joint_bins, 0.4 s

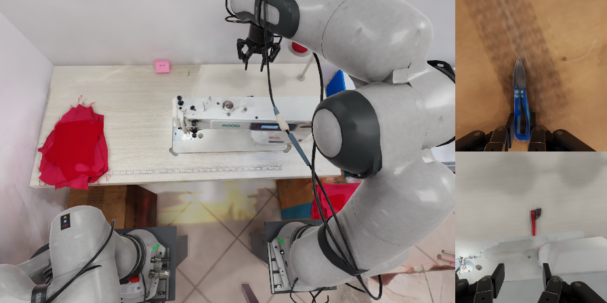R joints 9 24 3 -93 4 105 17, 594 -141 233, -23 4 -97, -13 -99 -1, 52. L joints 107 61 -10 -144 -21 205 140, -54 586 -206, 0 -2 -100, -34 -94 2, 22. Camera 67 8 919, 30 -6 -95, -5 -100 5

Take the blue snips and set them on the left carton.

125 169 126 138 127 151 116 150 128 128 128 128 129 128 128 1
